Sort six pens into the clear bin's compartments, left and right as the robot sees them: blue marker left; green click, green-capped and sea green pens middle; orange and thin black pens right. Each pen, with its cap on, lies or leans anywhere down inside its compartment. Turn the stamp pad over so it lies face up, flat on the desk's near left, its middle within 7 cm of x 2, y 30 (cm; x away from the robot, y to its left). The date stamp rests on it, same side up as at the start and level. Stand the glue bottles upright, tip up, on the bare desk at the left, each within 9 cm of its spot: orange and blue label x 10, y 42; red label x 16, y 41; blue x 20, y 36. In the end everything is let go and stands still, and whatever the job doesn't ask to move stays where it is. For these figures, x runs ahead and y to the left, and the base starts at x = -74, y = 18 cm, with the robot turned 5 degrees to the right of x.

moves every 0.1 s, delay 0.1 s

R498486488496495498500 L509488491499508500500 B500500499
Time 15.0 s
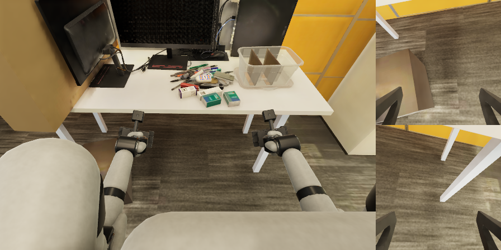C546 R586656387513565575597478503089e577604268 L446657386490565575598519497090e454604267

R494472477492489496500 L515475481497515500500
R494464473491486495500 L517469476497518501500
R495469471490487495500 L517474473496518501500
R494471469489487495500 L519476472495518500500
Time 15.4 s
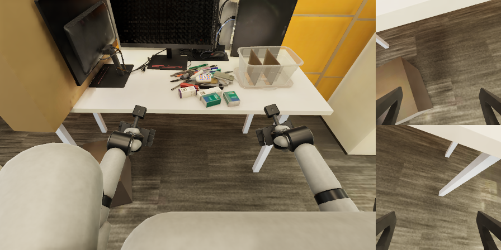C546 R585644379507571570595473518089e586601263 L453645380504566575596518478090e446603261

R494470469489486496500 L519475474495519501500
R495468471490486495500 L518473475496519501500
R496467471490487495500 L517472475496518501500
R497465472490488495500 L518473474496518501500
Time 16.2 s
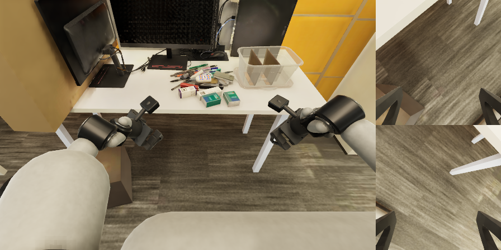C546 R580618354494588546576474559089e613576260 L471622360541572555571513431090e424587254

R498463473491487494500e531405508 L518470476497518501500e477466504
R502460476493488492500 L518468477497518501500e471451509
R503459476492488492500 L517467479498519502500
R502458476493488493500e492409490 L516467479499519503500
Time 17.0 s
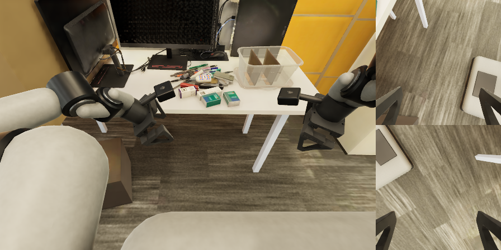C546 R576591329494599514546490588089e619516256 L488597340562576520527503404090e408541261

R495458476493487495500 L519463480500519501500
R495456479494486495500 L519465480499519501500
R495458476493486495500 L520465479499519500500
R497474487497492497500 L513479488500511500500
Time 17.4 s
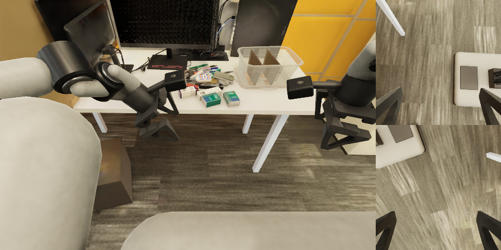C546 R574576318499600500528500596089e615506247 L495585331564576500501499400090e409530262

R499489498 L504492497501504501500
hold
hold
hold
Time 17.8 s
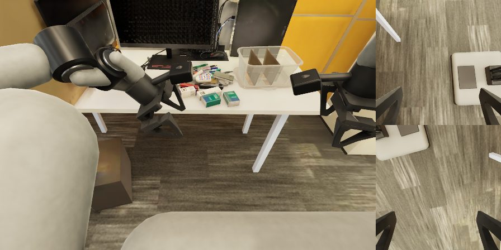C546 R574572315501600499524501597089e613504243 L498580329565576496495500400090e410529263

B505499501
B510498503
B514497504
B517496505
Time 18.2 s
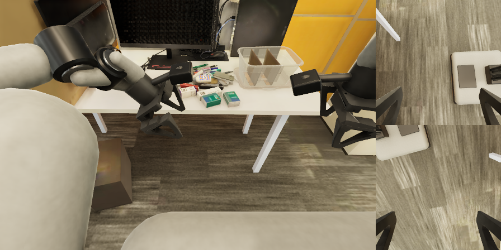C546 R574572316501600499524501597089e613504245 L497581330564577496495500400090e410529263

B518495505
B518495505
B519495505
B519495505
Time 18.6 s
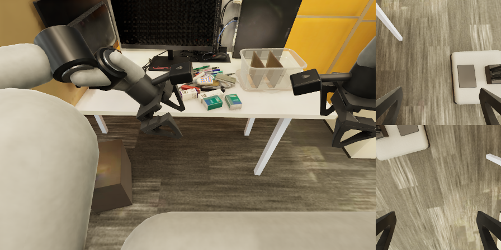C546 R574573314501600499524501597089e614505242 L498582327564577496494500400090e410530261

B519495505
B519495505
B518495505
B518495505
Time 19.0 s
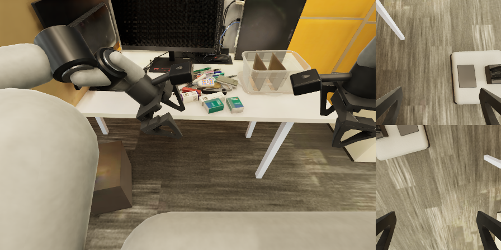C546 R577575317501600499525501597089e616507244 L501584331564577496494500400090e413532265

B518495506
B518495505
B519495505
B519495505
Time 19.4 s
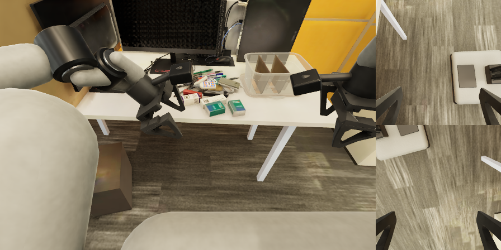C546 R572575317501600499524501597089e611507245 L496584331564577496494500400090e408532265

B519495505
B519495505
B518495506
B518495506
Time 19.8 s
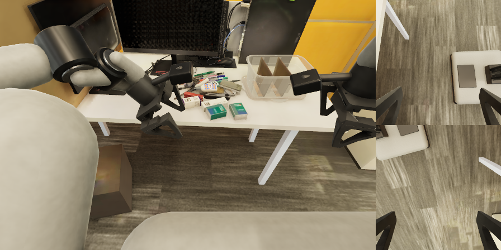C546 R575571317501600499524501597089e614503245 L498580330564577496494500400090e411528264

B518495505
B518495505
B519495505
B519495505
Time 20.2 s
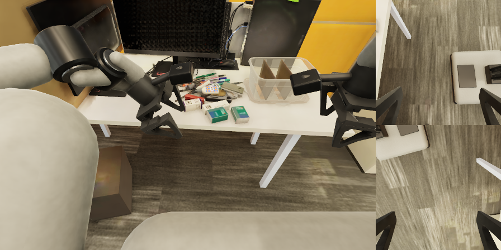C546 R575573317501600499524501597089e615505244 L499582330564577496494500400090e411530264

B519495506
B518495505
B518495505
B518495505
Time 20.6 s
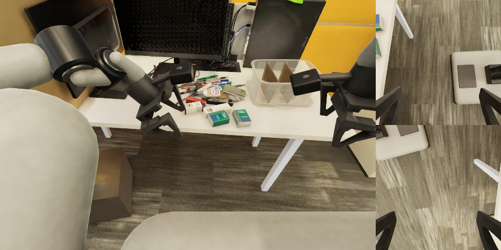C546 R572571315501600499524501597089e612503243 L496580329564577496494500400090e408528262

B518495505
B519495506
B519495506
B519495505
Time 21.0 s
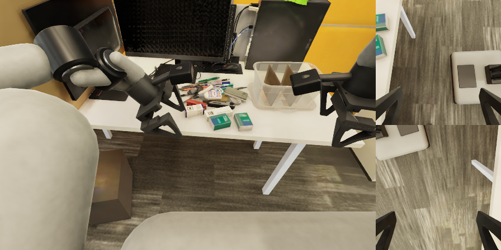C546 R577572320501600499525501597089e616504247 L500581333564577496494500400090e412530268

B518495505
B518495505
B518495505
B518495505
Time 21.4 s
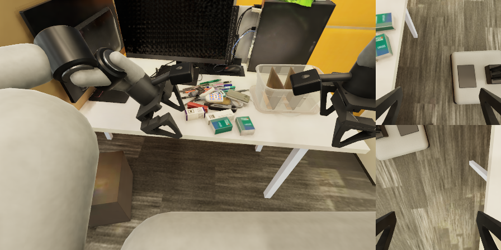C546 R570575316501600499525501597089e609507244 L494584330564577496494500400090e406532265

B519495505
B519495505
B519495505
B518495505
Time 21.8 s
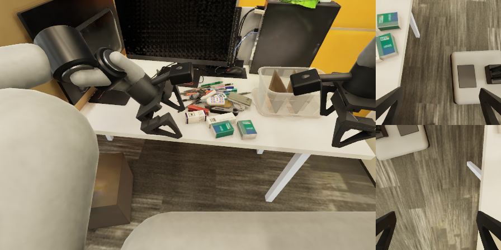C546 R575573314501600499525501597089e614505241 L498582328564577495493500400090e410530263

B518495506
B518495506
B518495505
B519495505
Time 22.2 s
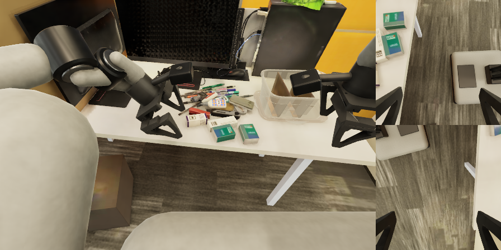C546 R576571318501600499525501597089e615503245 L499580332564577496494500400090e412528266

B519495505
B519495505
B518495505
B518495505
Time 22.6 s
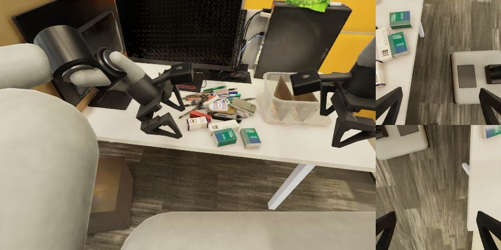C546 R574568315501600499524501597089e613500242 L498577329564577496494500400090e410525263

B518495505
B518495506
B518495506
B518495505
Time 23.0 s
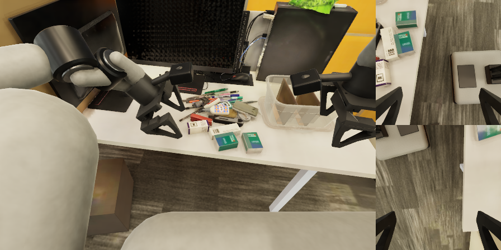C546 R573571315501600499524501597089e613503243 L496580328564577496495500400090e409528262

B518495505
B519495505
B519495505
B519495505
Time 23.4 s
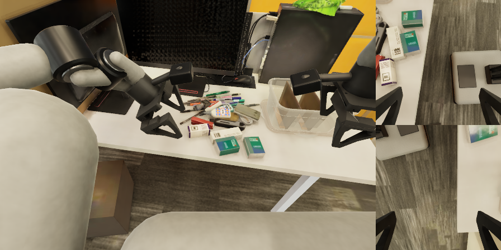C546 R574570316501600499524501597089e614502243 L498579329564577496494500400090e411527263

B519495505
B518495505
B518495505
B518495506
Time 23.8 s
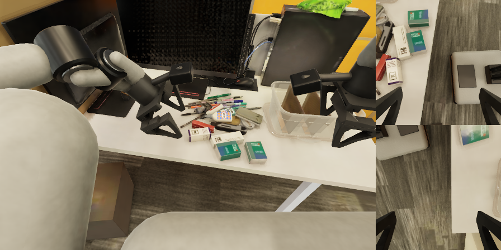C546 R576570314501600499525501597089e615502242 L500579328564577495493500400090e412527263

B518495505
B518495505
B518495505
B518495505
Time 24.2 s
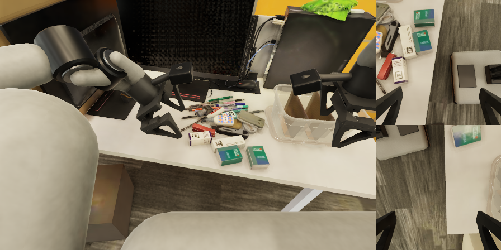C546 R573572320501600499525501597089e612504248 L496581334564577496494500400090e408529268

B519495506
B519495506
B519495505
B518495505
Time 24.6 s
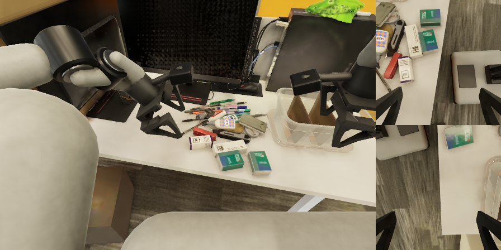C546 R573569317501600499523501597089e613501245 L497578330564577496495500400090e410527263

B518495505
B518495505
B518495505
B518495505
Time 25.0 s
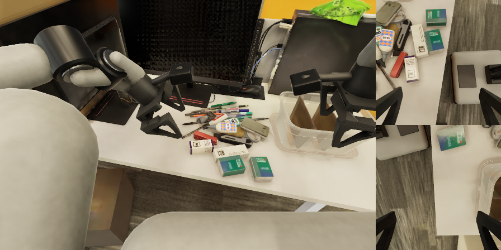C547 R572572316501600499523501597089e613504244 L496581329564577497495500400090e409529262

B518495505
B518495506
B519495506
B519495505
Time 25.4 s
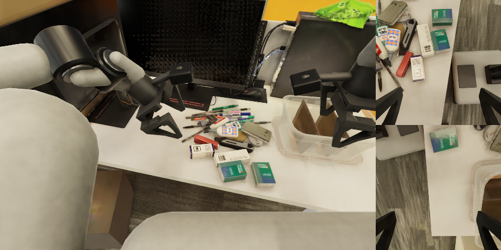C546 R571571317501600499523501597089e611503245 L494580330564577496495500400090e407528264

B519495505
B518495505
B518495505
B518495505
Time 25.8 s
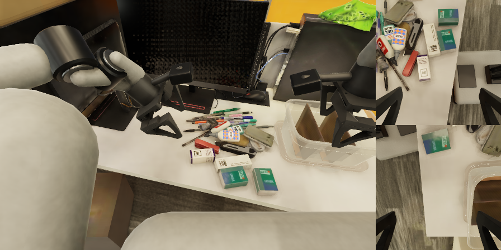C546 R570570316501600499524501597089e609502244 L494579329564577496494500400090e406527263

B518495505
B518495506
B518495506
B518495505
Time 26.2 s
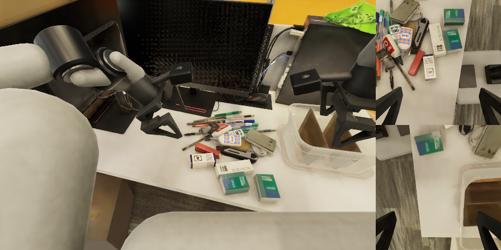C546 R571572316501600499523501597089e611504244 L495581330564577496495500400090e407529263

B519495505
B519495505
B519495505
B519495505
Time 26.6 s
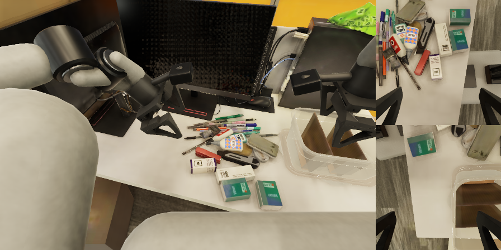C546 R576570317501600499524501597089e615502244 L500579330564577496494500400090e412527264

B518495505
B518495506
B518496506
B518496505
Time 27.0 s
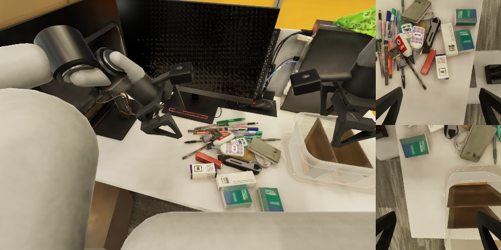C546 R574569316501600499524501597089e613501244 L498578330564577496494500400090e410526264

B518496505
B519496505
B519496505
B519496505
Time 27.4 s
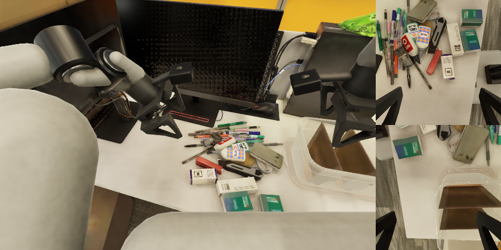C546 R572574319501600499524501597089e612506247 L496583332564577496494500400090e408531266

B519496505
B519496505
B519497505
B519497506
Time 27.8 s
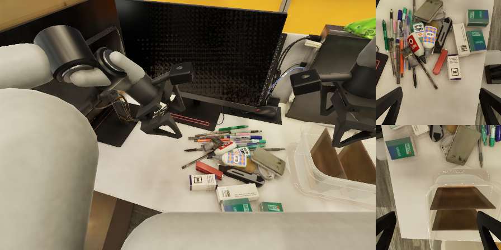C546 R574572317501600499524501597089e614504245 L498581330564577496494500400090e410529264

B518497506
B518497505
B518497505
B519497505
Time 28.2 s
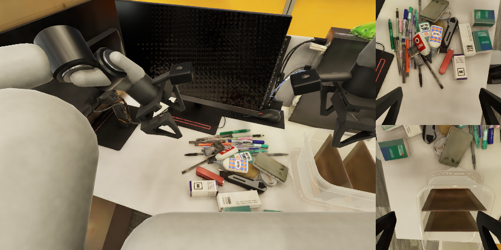C545 R574569317501600499523501597089e614501246 L497578330564577497495500400090e411526263

B519496505
B519496505
B519496505
B519497505
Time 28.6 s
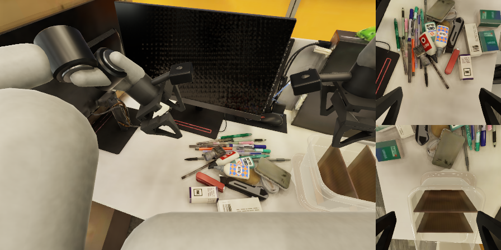C546 R573571317501600499524501597089e613503244 L497580330564577496495500400090e410529263

B519497505
B514498504
B509499502
hold
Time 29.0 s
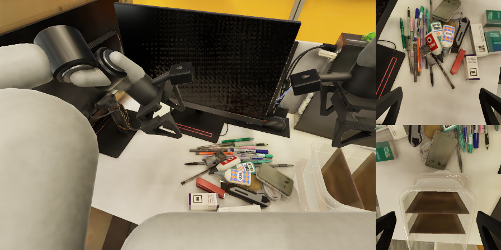C546 R574571316501600499524501597089e613503243 L497580329564577496494500400090e410528263

hold
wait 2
R496514505498504499491
R492528509495509499491
R490533508494509500495
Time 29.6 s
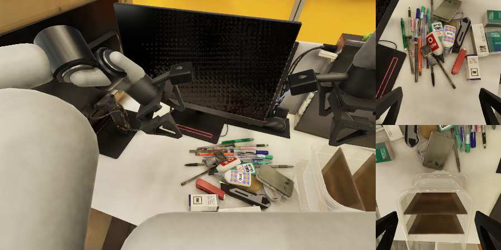C546 R573573315502600498528501596083e613504246 L498579328564577496494500400090e410528262

R490534508494508500500
R490534509494509499500e493515541
R490533507493509500500e491514538
R489528508495508499500
